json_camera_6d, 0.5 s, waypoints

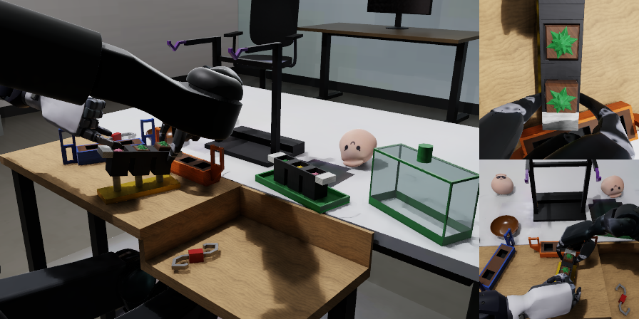R -155 -8 1038, -30 92 24, -51 -37 78, 35, tips -3 92 169, -5 145 185, -15 93 120, -33 96 122, -55 97 119. L -249 -42 957, 72 34 61, 50 36 -79, 59, tips -2 98 161, -2 180 165, 8 104 106, 27 105 107, 46 109 110. Camera 418, -1 -94 -34
{"right": {"position": [-0.155, -0.008, 1.038], "rotation": [-0.807, -0.108, -0.581, -0.510, -0.370, 0.777], "gripper": 0.035, "thumb": [-0.003, 0.092, 0.169], "index": [-0.005, 0.145, 0.185], "middle": [-0.015, 0.093, 0.120], "ring": [-0.033, 0.096, 0.122], "little": [-0.055, 0.097, 0.119]}, "left": {"position": [-0.249, -0.042, 0.957], "rotation": [0.490, -0.867, -0.088, 0.497, 0.361, -0.790], "gripper": 0.059, "thumb": [-0.002, 0.098, 0.161], "index": [-0.002, 0.180, 0.165], "middle": [0.008, 0.104, 0.106], "ring": [0.027, 0.105, 0.107], "little": [0.046, 0.109, 0.110]}}

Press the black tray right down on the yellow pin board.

{"right": {"position": [-0.155, -0.005, 1.038], "rotation": [-0.806, -0.108, -0.582, -0.511, -0.371, 0.775], "gripper": 0.000, "thumb": [-0.003, 0.092, 0.169], "index": [-0.004, 0.145, 0.185], "middle": [-0.015, 0.093, 0.120], "ring": [-0.033, 0.096, 0.122], "little": [-0.055, 0.097, 0.119]}, "left": {"position": [-0.245, -0.040, 0.964], "rotation": [0.481, -0.867, -0.130, 0.493, 0.390, -0.778], "gripper": 0.056, "thumb": [-0.002, 0.098, 0.161], "index": [-0.002, 0.180, 0.165], "middle": [0.008, 0.104, 0.106], "ring": [0.027, 0.105, 0.107], "little": [0.046, 0.109, 0.110]}}
